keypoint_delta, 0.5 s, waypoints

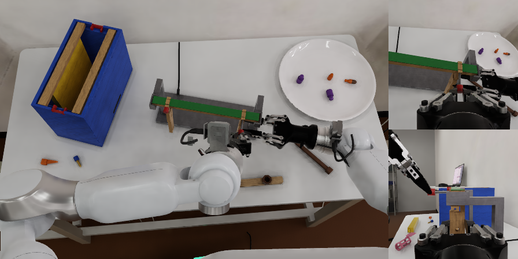R 137 927 423, -98 1 19, 19 0 98, 30. L 116 866 370, 32 73 60, 95 -26 -18, 12. Camera 1081, 0 91 40, 100 0 0

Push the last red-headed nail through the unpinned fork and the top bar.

R500500499506499530495500472 L509498507473508505496498501
